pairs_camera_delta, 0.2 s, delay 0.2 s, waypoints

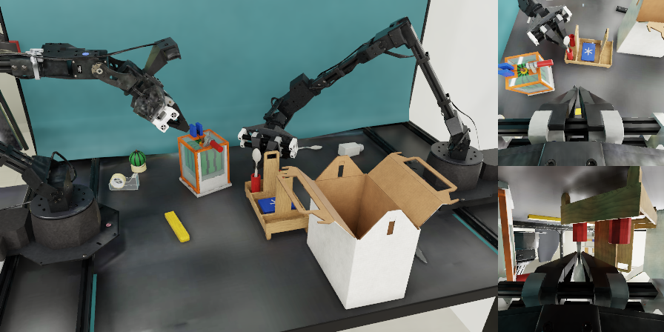R 21 -1 1081, -38 78 -50, 91 20 -36, 5. L -134 -83 903, 65 48 59, 39 46 -80, 0. Camera 627, 0 -87 -49

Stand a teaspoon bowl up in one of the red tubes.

R: position x=+3 y=+6 z=+2 rotation rx=-0.2 ry=+0.2 rz=-0.6 grip=+29 | L: position x=+1 y=+0 z=+0 rotation rx=-0.1 ry=+0.0 rz=+0.0
